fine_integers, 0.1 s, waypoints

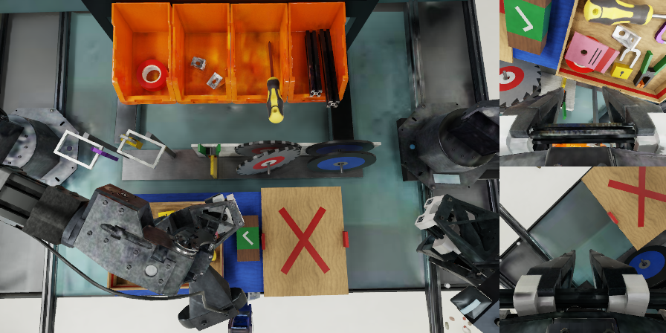R -209 -285 241, -20 17 -96, 66 75 0, 20. L -148 77 173, 24 5 -97, -36 93 -4, 51. Camera -147 -6 682, 16 -2 -99, -2 -100 2
-20939,-28460,24093,-10109,-27061,-1377,1963,-14774,7693,17319,-5294,28435,135,5138

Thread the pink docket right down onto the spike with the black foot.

-20947,-28422,24026,-10191,-27144,-1351,2040,-16237,9720,16819,-15198,24985,1983,5268
